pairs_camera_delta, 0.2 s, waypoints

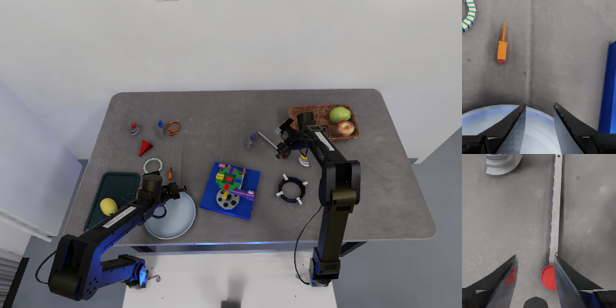R 211 -25 1087, -34 17 92, 73 -56 38, 32. L -219 132 1011, 23 -15 96, 93 -24 -26, 24. Camera 986, -3 -53 -85

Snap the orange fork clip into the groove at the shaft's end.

R: position x=+17 y=-1 z=+7 rotation rx=+0.2 ry=+4.9 rz=+0.5 grip=-1 | L: position x=-22 y=-16 z=+18 rotation rx=+0.1 ry=-11.1 rz=+7.2 grip=+1
